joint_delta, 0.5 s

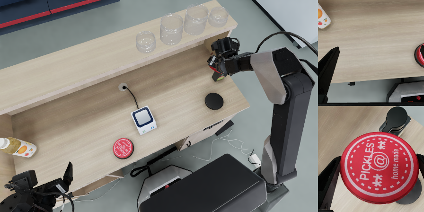R joints -7 113 -73 2 -20 40, 462 -467 189, 46 -45 -77, -80 -58 -14, 92. L joints 0 79 -21 -37 -5 5, 345 314 260, 81 -11 -58, -13 -99 1, 106. Camera 152 27 846, 36 -20 -91, -48 -88 0

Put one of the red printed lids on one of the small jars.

R433460435430656295460 L500500500500500500501
